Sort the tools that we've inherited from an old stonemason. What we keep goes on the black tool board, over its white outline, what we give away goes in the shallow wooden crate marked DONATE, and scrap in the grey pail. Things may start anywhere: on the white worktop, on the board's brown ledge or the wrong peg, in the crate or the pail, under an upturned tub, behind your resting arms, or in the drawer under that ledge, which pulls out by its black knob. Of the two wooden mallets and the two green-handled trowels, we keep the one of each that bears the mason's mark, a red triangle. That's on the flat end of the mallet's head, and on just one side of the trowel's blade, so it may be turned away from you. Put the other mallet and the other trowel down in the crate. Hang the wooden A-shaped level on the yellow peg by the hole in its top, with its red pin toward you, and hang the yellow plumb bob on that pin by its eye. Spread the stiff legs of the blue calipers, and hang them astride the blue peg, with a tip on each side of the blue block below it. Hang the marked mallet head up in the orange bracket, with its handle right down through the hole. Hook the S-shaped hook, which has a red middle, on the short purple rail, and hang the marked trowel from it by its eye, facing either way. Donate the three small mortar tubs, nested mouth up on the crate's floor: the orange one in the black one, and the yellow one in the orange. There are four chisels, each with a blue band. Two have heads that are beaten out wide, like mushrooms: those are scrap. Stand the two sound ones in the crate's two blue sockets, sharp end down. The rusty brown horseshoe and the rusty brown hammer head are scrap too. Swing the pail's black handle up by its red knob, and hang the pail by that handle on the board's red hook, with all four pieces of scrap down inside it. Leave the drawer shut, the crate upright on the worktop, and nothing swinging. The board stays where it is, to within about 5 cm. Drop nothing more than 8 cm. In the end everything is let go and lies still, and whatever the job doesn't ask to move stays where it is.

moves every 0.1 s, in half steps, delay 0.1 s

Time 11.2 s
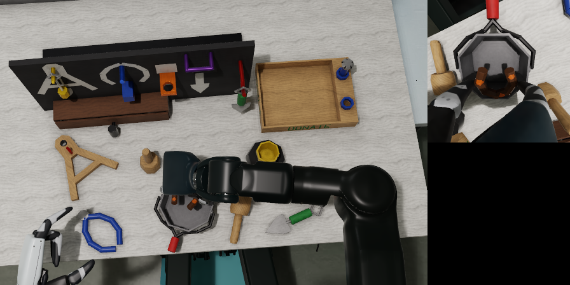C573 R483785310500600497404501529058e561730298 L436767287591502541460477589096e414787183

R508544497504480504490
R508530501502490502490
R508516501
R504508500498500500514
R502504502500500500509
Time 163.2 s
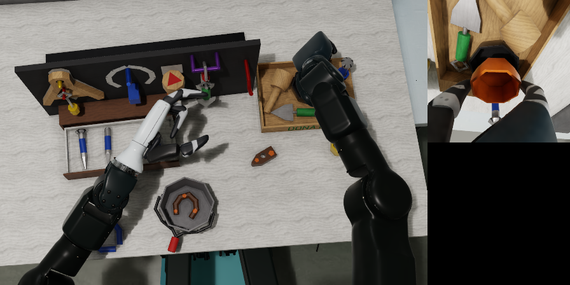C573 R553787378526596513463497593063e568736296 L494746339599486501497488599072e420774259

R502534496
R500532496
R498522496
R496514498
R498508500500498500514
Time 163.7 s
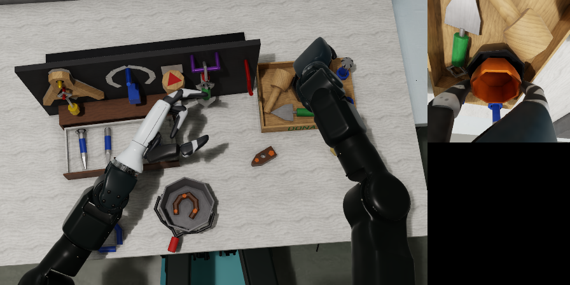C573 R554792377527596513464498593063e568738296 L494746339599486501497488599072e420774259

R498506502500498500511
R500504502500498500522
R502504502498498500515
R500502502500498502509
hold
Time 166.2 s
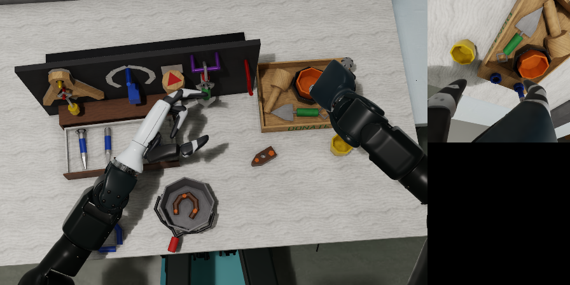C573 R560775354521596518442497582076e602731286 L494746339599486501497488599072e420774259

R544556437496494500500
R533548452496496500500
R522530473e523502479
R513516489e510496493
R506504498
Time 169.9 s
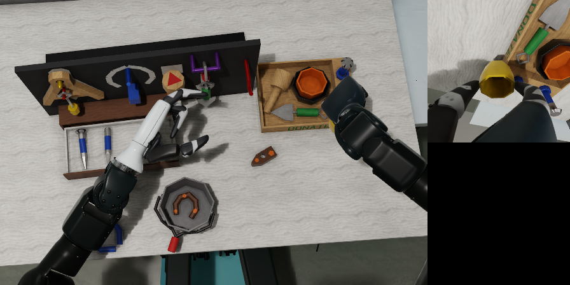C573 R563779356524596510459500591045e598732287 L494746339599486501497488599072e420774259

R437504610502512502490e364480556
R446510597502510502490
R453508573502506502490
R459512552502504500490
R466502528
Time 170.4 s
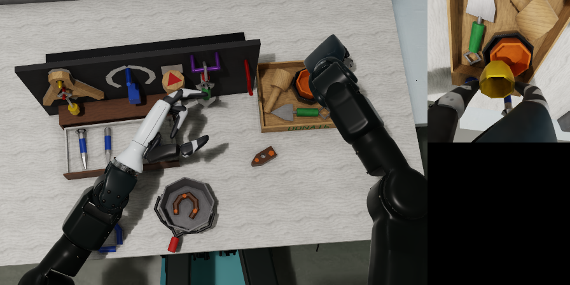C573 R557784375525597508468501595045e575730296 L494746339599486501497488599072e420774259

R473494510
R482488505
R494488506
R496488506
R496488506
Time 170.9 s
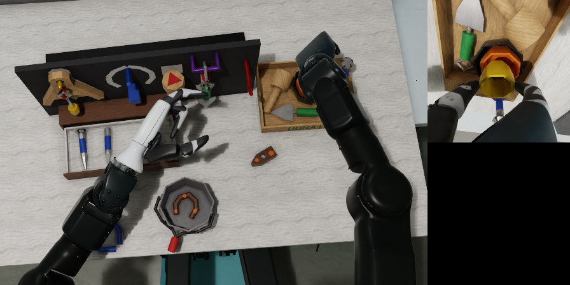C573 R554785377525596508468501595045e567731297 L494746339599486501497488599072e420774259

R496490504
R496494502
hold
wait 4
R502508502504502502490
R502518502508504502490
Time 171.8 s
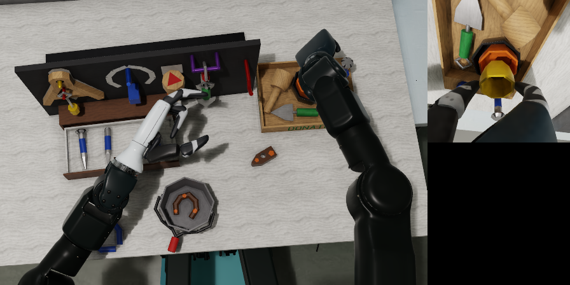C573 R553784378525596509467499595045e567730297 L494746339599486501497488599072e420774259

R502528500506502502490
R508536497
R506534496
R502532498
R502524498
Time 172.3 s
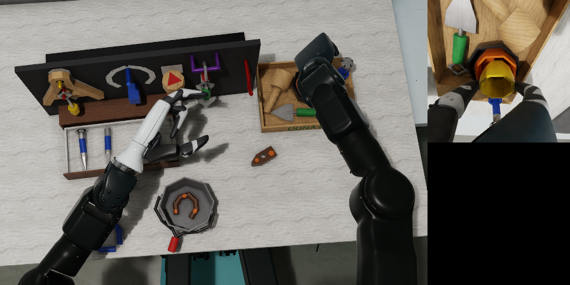C573 R554789378524596513469495595045e569733297 L494746339599486501497488599072e420774259

R498516496
R500506498500500500514
R502504502500500500512
R502502502500500500523
R502502502500500500516
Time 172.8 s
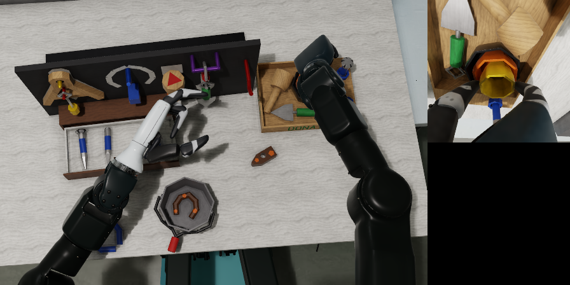C573 R554790378524596513469495595052e568735297 L494746339599486501497488599072e420774259

R498502502500500500510
hold
hold
hold
hold
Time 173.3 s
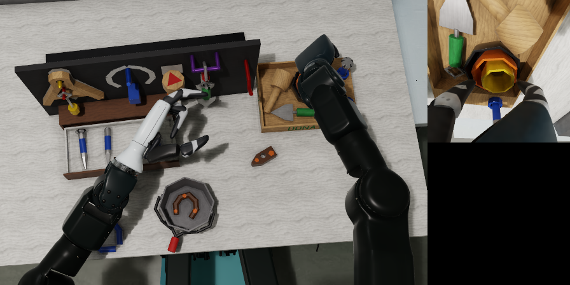C573 R554790379524596513469495595059e568734297 L494746339599486501497488599072e418773259

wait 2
R498486500 L474492494504494506500
R496474498 L449484489505488512500
R494448498 L409480482509478519500
R496430500 L383484477512474525500
R466436474495494516500 L370492468512472527500
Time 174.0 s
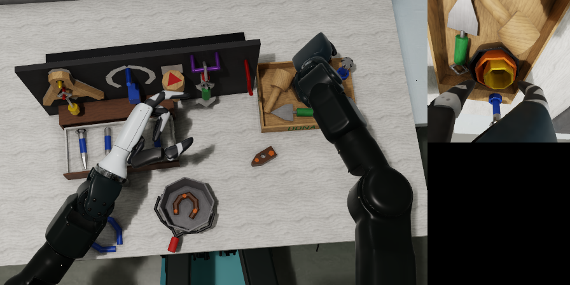C573 R552785378525596512468497595059e569732297 L483743337599494509490483598072e411771254

R433452446488488527500 L366500464512470529500
R427484413484484533496 L368510460512470529500
R436508396482486533500 L368516460510470529500
R451538383480486531493 L368522458510470529500
R461552381480486529494 L371524456510470529500
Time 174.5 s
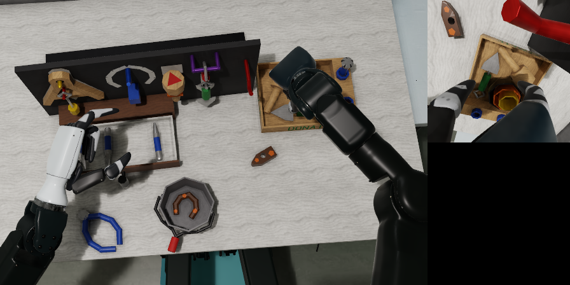C573 R533778358497600502456497590058e581733294 L450742328592516536471465589072e391762233

R473560390480486527500 L373526454510468529500
R484562403481488523500 L377530454510468531500
R495554428485492519500 L392528459510470529500
R500546444487496515500 L406526464508472527500
R504528470491498509500 L430520472505478520500
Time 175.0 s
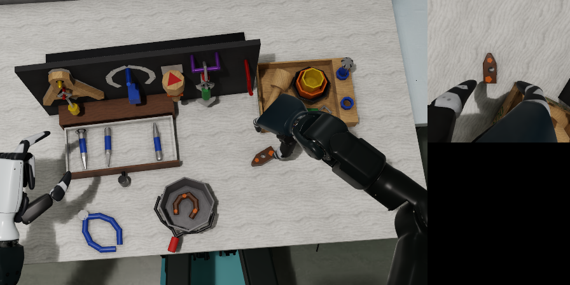C573 R526789338480597489447498585055e592744288 L423746319573531561460447575073e382755214

R505514486 L445516477503482516500
R504504496 L469510486501490510500
L488506493
L496502498
hold
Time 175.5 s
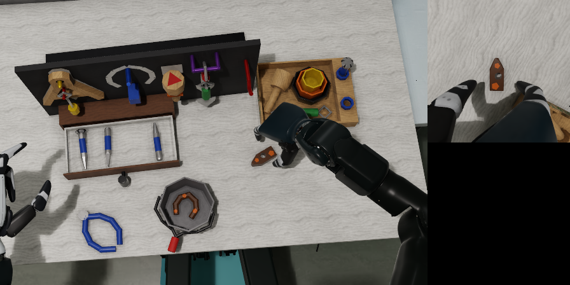C573 R527791336478597487447499585055e593747287 L416747316566535566459443571073e380753208

hold
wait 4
R498520498
R496540498
R496548496
R497548492
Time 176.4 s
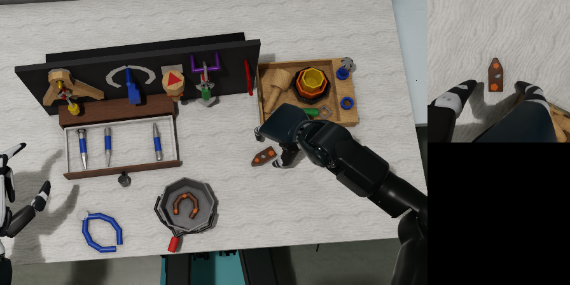C573 R527795337477596488448498585055e593749286 L416747316566535566459443571073e380753208

R494542494
R494540494
R495528492500500498486
R497518490500500498486
R497512492500500498480
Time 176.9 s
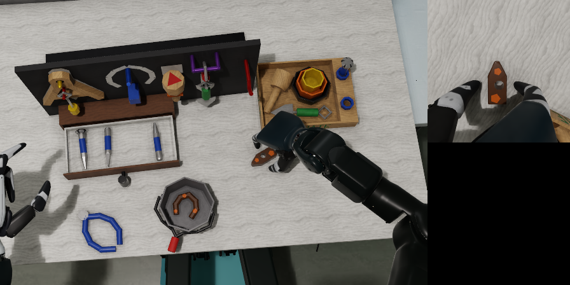C573 R526802335477597487448499585040e593753285 L416747316566535566459443571073e380753208

R498510494500500498486
R498508496500500500471
R498506498500500500477e494516496
R500504500500500498481e494514496
R498506496498500498481
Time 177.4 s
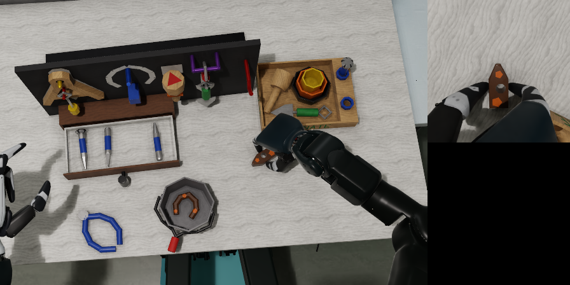C573 R526803335477597488448498586024e593754284 L416747316566535566459443571073e380753208

R498506496498500498481
R498506496
R500504498
hold
hold
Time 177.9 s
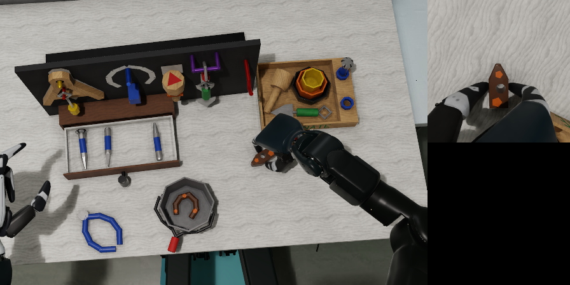C573 R526803335477597488448499586024e592755284 L416747316566535566459443571073e380753208

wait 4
R492476494500496500490
R485452489500490500490
R453420477502478502490
R426394473506470504490
R398392462508464504490
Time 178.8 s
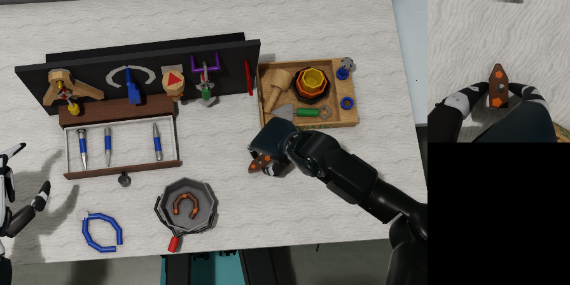C573 R520795329481596482439503579024e588751287 L416747316566535566459443571073e380753208

R381404452508462504490
R369428442506460504490
R366448435506460504490e410452534
R378478438504460504490e416464527
R395494449506462502490
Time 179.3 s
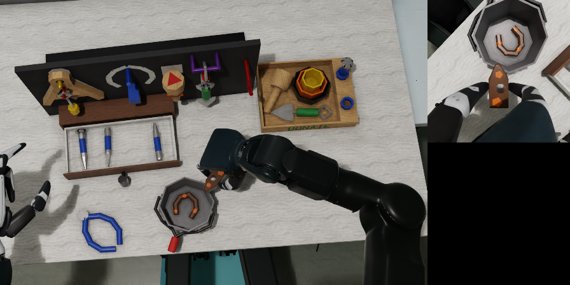C573 R496784316485596478420501560024e575744293 L416747316566535566459443571073e380753208

R422506465504472502490
R441516474502478504490
R467506488502488504490
R484496499e492490503
R494490504
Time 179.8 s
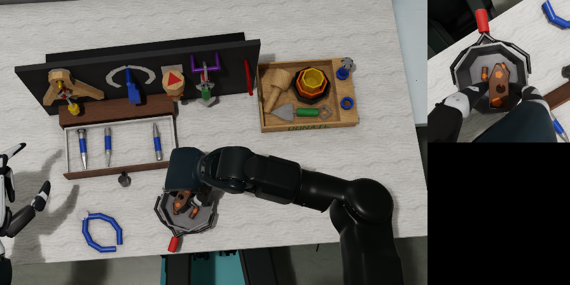C573 R482788308489597476410500544024e563744295 L416747316566535566459443571073e380753208

R498488506
R498486508
R498486506
R498490504
R498494502
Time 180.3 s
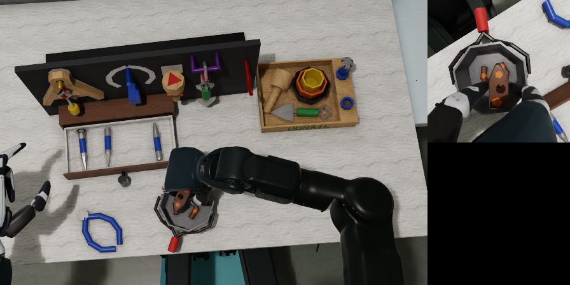C573 R482787309489597477410500543024e563743295 L416747316566535566459443571073e380753208

R500496502
hold
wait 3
R498510500498500500490
R498520500496502500490
R500530500
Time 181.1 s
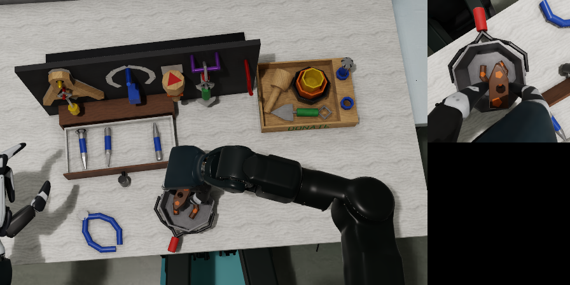C573 R482787310488597477410499544024e563743295 L416747316566535566459443571073e380753208

R500534496496502498490
R502536496494502498490
R500536498
R502526498
R502516496
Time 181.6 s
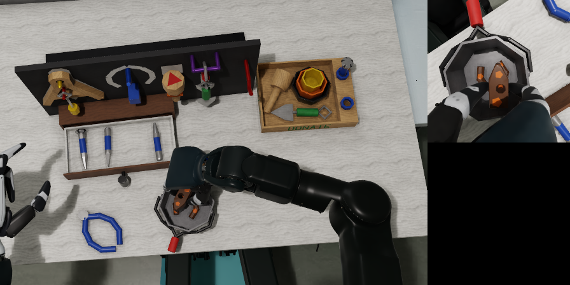C573 R482793310487596474411501546024e563746294 L416747316566535566459443571073e380753208

R500508498500500498514
R498504500500500498508
R498504502500500498514
R500502502500500498509
R500502500500500500506
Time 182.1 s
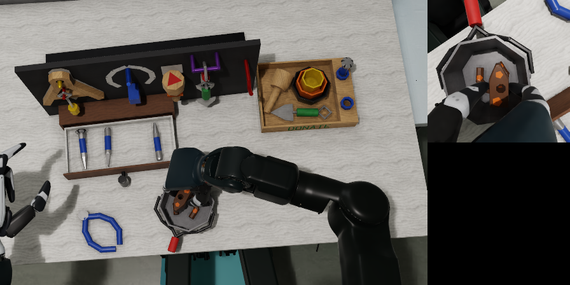C573 R482794310487596474412501547028e562747294 L416747316566535566459443571073e380753208

hold
hold
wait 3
R500488498
R498474496
R498452494
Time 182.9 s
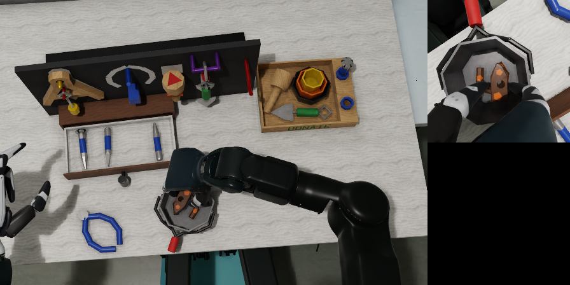C573 R481793309488596474411501546028e563746294 L416747316566535566459443571073e380753208

R498432494
R544430507495514514500
R589438516490528527500
R636462535488540533500
R656482542486544533500
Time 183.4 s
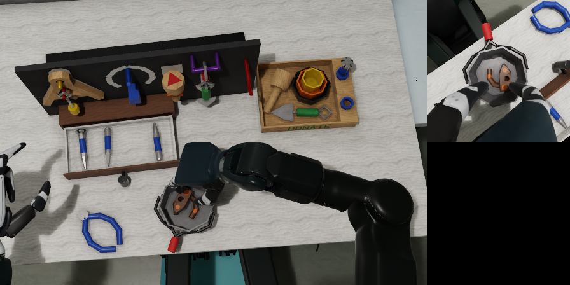C573 R491776310469591472418489556028e578744292 L416747316566535566459443571073e380753208

R659492546484546531505
R657496548482546529505
R653500552484544527506
R651502554484544527505
R649506559484546525505
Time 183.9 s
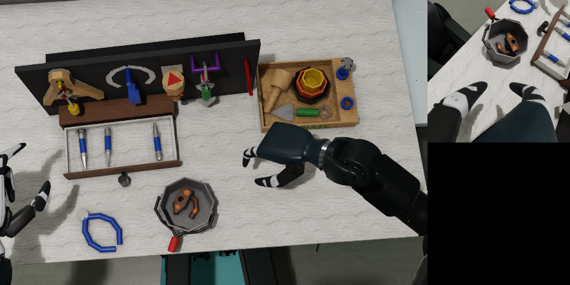C573 R523770321436574479446477581030e607750276 L416747316566535566459443571073e380753208

R646510563484546525505
R638512567486546525506
R634512571486548525505
R626514574486550525505
R621516580486550527505
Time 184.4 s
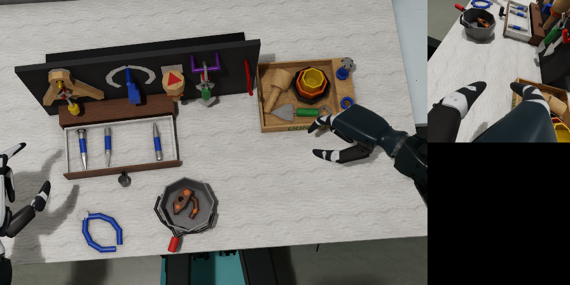C573 R553770339416555501486477596033e619753264 L416747316566535566459443571073e380753208

R609520585486552527506
R600522592486556527505
R578526601486560529505
R561530608486562531500
R526532600488556529500
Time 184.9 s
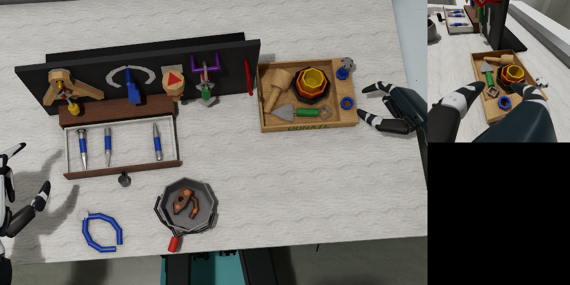C573 R578775362416537540539489591036e616758264 L416747316566535566459443571073e380753208

R498528594490552525500
R473520572493538520500
R462514556495526518500
R470506530497514510500
R481502511498504506500
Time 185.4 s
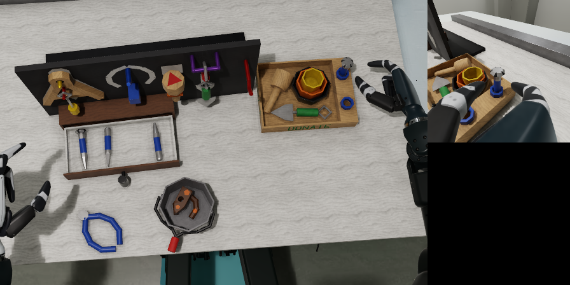C573 R578780378428529564567502574036e605763271 L416747316566535566459443571073e380753208

R492498501
hold
hold
hold
hold
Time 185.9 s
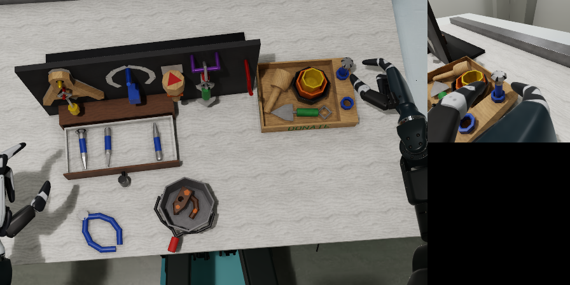C573 R577780379428528563567502575036e603764272 L416747316566535566459443571073e380753208

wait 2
R492516507
R483530515
R475538516
R469536516
R473532514
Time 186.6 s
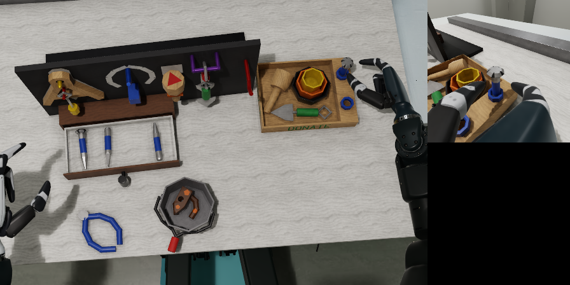C573 R575786381428528564567504574036e599765274 L416747316566535566459443571073e380753208

R475528514
R477516509500500498489
R482506505500500498489
R484500503502498498481
R488504503502498498486
